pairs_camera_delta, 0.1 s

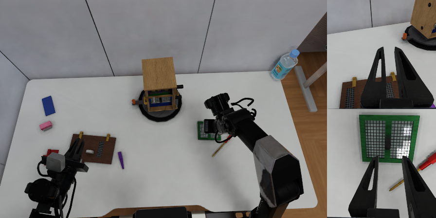R 194 74 855, -3 15 99, 100 4 2, 31. L -275 111 722, 24 -84 49, 97 21 -11, 16. Camera 879, -1 -42 -91

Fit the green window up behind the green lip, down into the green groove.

R: position x=-3 y=-3 z=+8 rotation rx=-3.4 ry=+1.3 rz=+0.0 grip=+1 | L: position x=+0 y=+0 z=+0 rotation rx=+0.1 ry=-0.1 rz=-0.1 grip=+1
